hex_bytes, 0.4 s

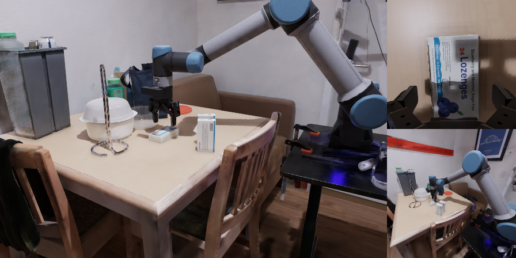R -119 384 1146, 0 100 0, -83 0 56, 85. Camera 446, 0 34 94, 100 0 0

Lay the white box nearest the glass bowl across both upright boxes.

7FE80180180E8017F3004
